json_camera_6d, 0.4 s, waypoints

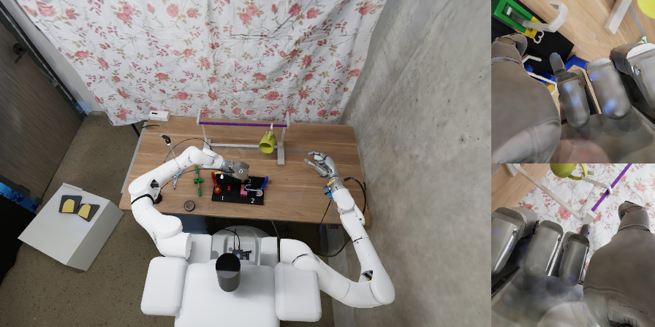R 304 -27 1262, -84 -26 47, -53 52 -66, 42, tips -66 -135 238, -61 -187 238, -29 -143 139, -8 -144 135, 11 -149 126. L -32 60 1450, 1 -6 100, 100 4 -1, 31, tips -65 147 221, -65 189 222, -33 154 124, -12 156 120, 8 162 113. Camera 1420, 0 -51 -86
{"right": {"position": [0.304, -0.027, 1.262], "rotation": [0.079, 0.812, 0.578, -0.533, 0.524, -0.664], "gripper": 0.042, "thumb": [-0.066, -0.135, 0.238], "index": [-0.061, -0.187, 0.238], "middle": [-0.029, -0.143, 0.139], "ring": [-0.008, -0.144, 0.135], "little": [0.011, -0.149, 0.126]}, "left": {"position": [-0.032, 0.060, 1.450], "rotation": [0.043, -0.997, -0.064, 0.999, 0.043, -0.008], "gripper": 0.031, "thumb": [-0.065, 0.147, 0.221], "index": [-0.065, 0.189, 0.222], "middle": [-0.033, 0.154, 0.124], "ring": [-0.012, 0.156, 0.120], "little": [0.008, 0.162, 0.113]}}

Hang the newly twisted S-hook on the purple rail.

{"right": {"position": [0.304, -0.027, 1.263], "rotation": [0.080, 0.812, 0.578, -0.533, 0.524, -0.664], "gripper": 0.045, "thumb": [-0.066, -0.135, 0.237], "index": [-0.061, -0.187, 0.238], "middle": [-0.029, -0.143, 0.139], "ring": [-0.008, -0.144, 0.134], "little": [0.011, -0.149, 0.126]}, "left": {"position": [-0.021, 0.056, 1.454], "rotation": [0.065, -0.992, -0.106, 0.998, 0.066, -0.013], "gripper": 0.031, "thumb": [-0.065, 0.147, 0.221], "index": [-0.065, 0.190, 0.222], "middle": [-0.033, 0.154, 0.124], "ring": [-0.012, 0.156, 0.120], "little": [0.008, 0.162, 0.113]}}
